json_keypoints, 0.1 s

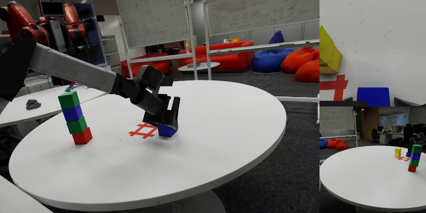R 563 -203 28, 76 0 -65, 0 -100 -1, 74. Camera 45 -583 328, 75 57 -32, 55 -82 -16
{"arm": {"points": [472.1, -203.6, 106.2, 562.9, -156.0, 28.1, 563.0, -250.0, 27.6]}}

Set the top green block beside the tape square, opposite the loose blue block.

{"arm": {"points": [471.8, -202.4, 104.7, 561.6, -154.8, 25.4, 561.7, -248.8, 24.8]}}
